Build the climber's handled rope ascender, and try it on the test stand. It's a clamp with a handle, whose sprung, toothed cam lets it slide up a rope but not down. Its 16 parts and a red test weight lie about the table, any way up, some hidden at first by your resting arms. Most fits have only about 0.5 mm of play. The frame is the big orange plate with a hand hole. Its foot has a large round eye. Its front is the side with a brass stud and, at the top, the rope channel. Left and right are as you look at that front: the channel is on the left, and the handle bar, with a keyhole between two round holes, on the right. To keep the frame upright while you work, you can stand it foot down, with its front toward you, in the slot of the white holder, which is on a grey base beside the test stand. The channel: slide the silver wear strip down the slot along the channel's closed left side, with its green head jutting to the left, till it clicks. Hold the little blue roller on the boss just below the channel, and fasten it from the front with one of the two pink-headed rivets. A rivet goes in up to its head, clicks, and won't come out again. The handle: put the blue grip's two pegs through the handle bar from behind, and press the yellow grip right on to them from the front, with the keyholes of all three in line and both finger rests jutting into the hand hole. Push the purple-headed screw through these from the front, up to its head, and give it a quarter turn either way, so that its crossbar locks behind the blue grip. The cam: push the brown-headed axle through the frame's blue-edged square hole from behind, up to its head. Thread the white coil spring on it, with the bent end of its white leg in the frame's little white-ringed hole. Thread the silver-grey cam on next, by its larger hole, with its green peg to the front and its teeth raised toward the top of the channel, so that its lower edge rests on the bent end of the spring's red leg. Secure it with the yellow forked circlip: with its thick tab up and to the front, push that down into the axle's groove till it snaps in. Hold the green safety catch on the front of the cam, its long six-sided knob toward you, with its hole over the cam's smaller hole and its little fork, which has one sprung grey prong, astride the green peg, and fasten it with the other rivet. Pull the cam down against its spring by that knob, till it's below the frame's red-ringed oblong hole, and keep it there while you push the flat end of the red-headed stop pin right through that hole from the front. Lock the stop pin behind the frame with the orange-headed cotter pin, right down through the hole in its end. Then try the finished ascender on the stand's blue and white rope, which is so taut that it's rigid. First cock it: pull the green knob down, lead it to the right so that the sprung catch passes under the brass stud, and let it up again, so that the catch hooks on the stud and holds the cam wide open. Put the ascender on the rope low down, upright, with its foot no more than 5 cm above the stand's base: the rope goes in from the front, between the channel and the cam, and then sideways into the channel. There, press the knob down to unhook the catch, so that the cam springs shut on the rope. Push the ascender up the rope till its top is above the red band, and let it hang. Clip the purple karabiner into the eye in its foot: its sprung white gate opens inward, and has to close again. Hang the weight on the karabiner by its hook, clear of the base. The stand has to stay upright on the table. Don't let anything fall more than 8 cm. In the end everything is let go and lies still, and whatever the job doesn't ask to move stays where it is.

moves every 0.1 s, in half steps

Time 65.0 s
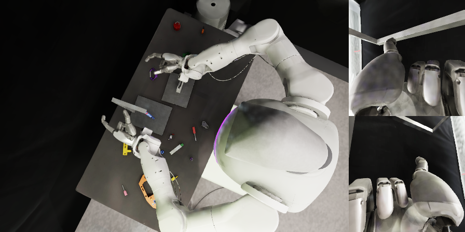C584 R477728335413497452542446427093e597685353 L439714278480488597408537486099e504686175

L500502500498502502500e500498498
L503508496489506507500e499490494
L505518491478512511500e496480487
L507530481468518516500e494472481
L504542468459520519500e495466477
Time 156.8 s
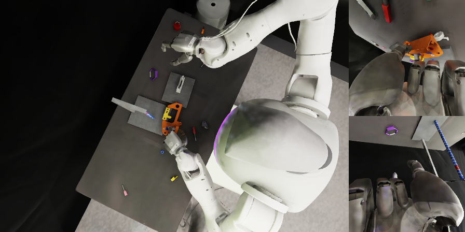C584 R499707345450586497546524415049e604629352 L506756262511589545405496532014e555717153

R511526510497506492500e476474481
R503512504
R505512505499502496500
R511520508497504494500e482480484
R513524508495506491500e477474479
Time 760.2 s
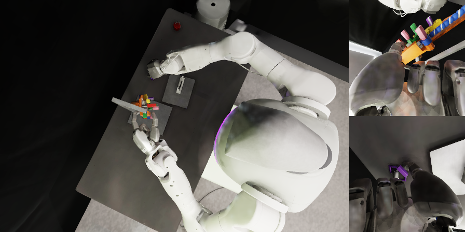C584 R477770348488593534599511504023e572682340 L473700276512521597401500512048e532711159

R502504500
hold
R500500500
hold
R502498500
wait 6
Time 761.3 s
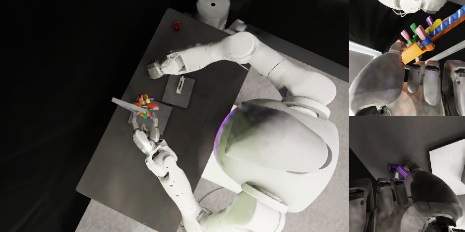C584 R477770348488593534599511505023e572682340 L473700276512521597401500512048e532711159

R500500500500500500477
R500500500500500500477
R500500500500500500491
R500500500500500500491
R500502500500500500491
hold
R500504500
R500504500
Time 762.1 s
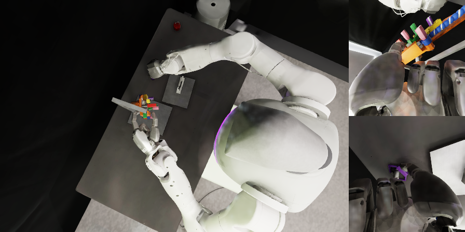C584 R477770348488593534599511504012e572682340 L473700276512521597401500512048e532711159

hold
hold
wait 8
R502480498
R502456498
R497446504
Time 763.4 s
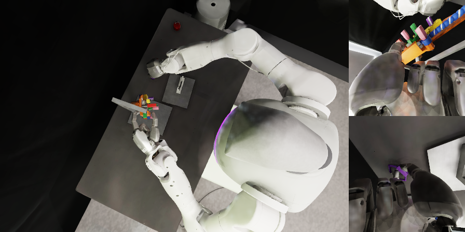C584 R477765348488593534599511505012e573679342 L473700276512521597401500512048e532711159

R498448502
R500470500
R500490502
hold
hold
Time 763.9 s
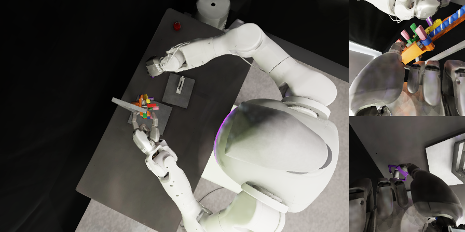C584 R477759348488593534599511505012e575676345 L473700276512521597401500512048e532711159

R502496488492502501491 L500500498500500500460
R503492478485504504491 L500502498500500500460
R503490474485504504491 L500502498500500500469
R503490476485504504491 L501502496500500500469
R502492482488504502491 L501502496500500500469
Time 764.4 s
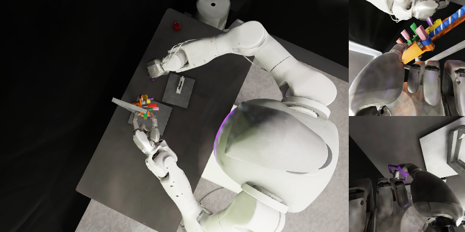C584 R478757342487596523599514500012e577676346 L473700276512521597401500512033e532710158

R502492482488504502491
R503490476485504504491
R503490476485504506491
R503490476485504504491
R502492482488504502491
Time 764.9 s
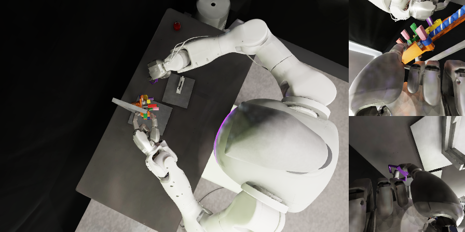C584 R479755336484598511598517495012e580677348 L473700275512521597401500512033e532710158

R503492480487504504491
R503490476485504504491
R503490476485504504491
R503490476485504504491
R502492482488502502491
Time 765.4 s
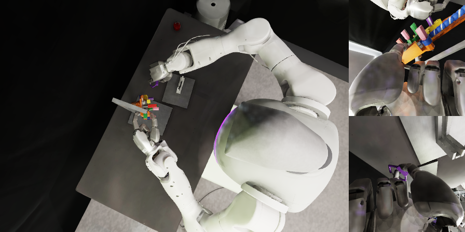C584 R480753330481598499598519489012e583678350 L473700275512521597401500512033e532710158

R503492480488502502491
R503490476485504504491
R503490476485506504491
R503490476485504504491
R503492480487502504491
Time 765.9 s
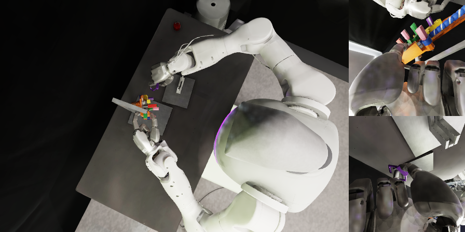C584 R481751324478597488597520484012e586679350 L473700275512521597401500512033e532710158

R503492480487504504491
R503490476485504504491
R503490476483504504491
R503490476483504504491
R502492482490504503491
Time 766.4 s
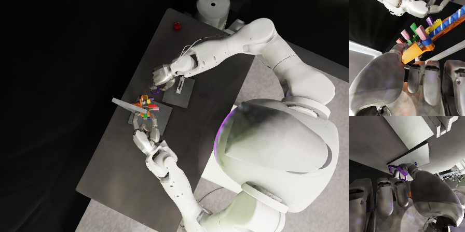C584 R482748318474593474595521477012e589681351 L473700275512521597401500512033e532710158

R502492482490504503491
R503490476485504504491
R503490474483504504491
R503490476483504504491
R502492482490504503491
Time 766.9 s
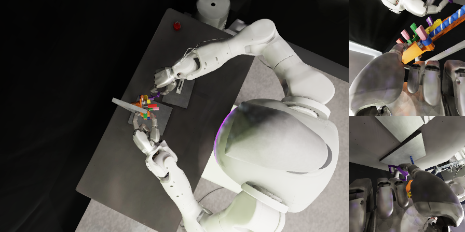C584 R482746312470588464594520472012e591683351 L473700275512521597401500512033e532710158

R502492482490504503491
R501488476485504504491
R503490476483504504491
R503490476483504504491
R503492480488504502491
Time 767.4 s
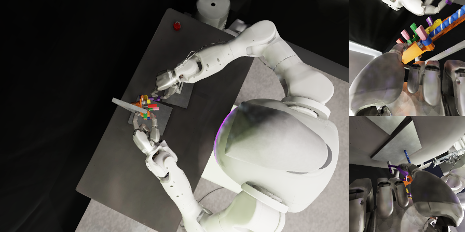C584 R483744305466582453592519466012e593686351 L473700275512521597401500512033e532710158

R503492480490504503491
R503490478485504504491
R503490476483504504491
R503490474485504504491
R503492480489504505491
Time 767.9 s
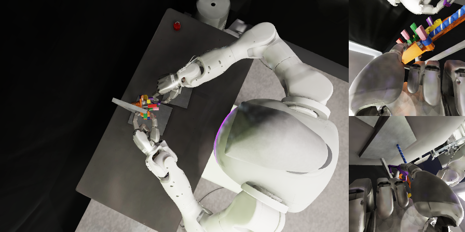C584 R484741299461574445590517460012e594688351 L473700275512521597401500512033e532710158

R502492482487504504491
R503490478485504504491
R503490474483504504491
R503490474483504504491
R503492480490502503491
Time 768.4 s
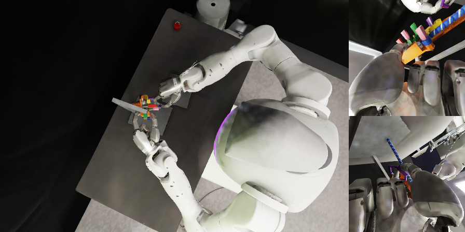C584 R485739293457565437588515455012e596691350 L473700275512521597401500512033e532710158

R502492482490502503491
R503490480488504502491
R503492478488504502491
R500492482488502502491
R502492484490502503491
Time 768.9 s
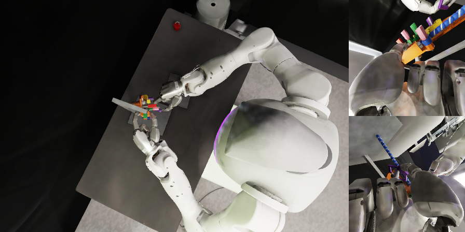C584 R486737288454557432587512451012e596694349 L473700275512521597401500512033e532710158

R502494484492502503491
R502496488494502501491
R501494490494502501491
R499494490492502503491
R499496490494502503491
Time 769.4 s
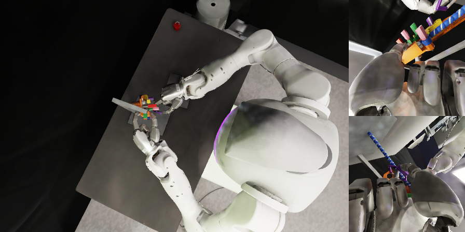C584 R486736285452551429585510449012e597696348 L473700275512521597401500512033e532710158

R501496490494502501491
R501496492
R501496492496502501491
R501496492
R501498492496500501491
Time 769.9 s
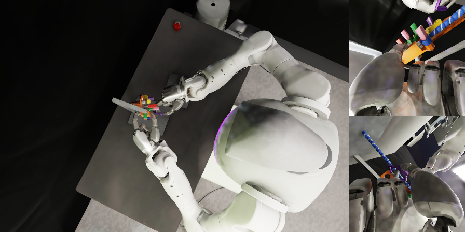C584 R487735282450548428585509448012e597697347 L473700275512521597401500512033e532710158

R499498494494500501491
R499496494
R501496494496502501491
R501496494
R501496492496502501491
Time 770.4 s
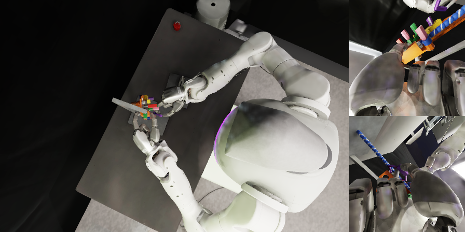C584 R487734281449545426584508447012e597698346 L473700275512521597401500512033e532710158

R499496492494502501491
R501498492
R501498496
hold
hold
hold
hold
L500502502
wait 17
R500502500498500500491
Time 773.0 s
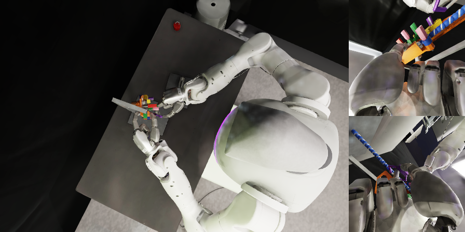C584 R487734280449543426584507446012e597699346 L473700276512521597401500512033e532710158

R498504502
R498506502
R500506502498498502491
R500506502
R498506502
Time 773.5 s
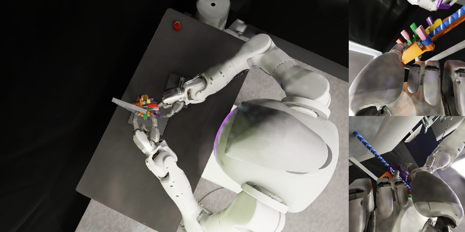C584 R486736280449541425584507446012e597700345 L473700276512521597401500512033e532710158

R498506500
R500506502500498500491
R500506502
R498506502
R498506500498498500491
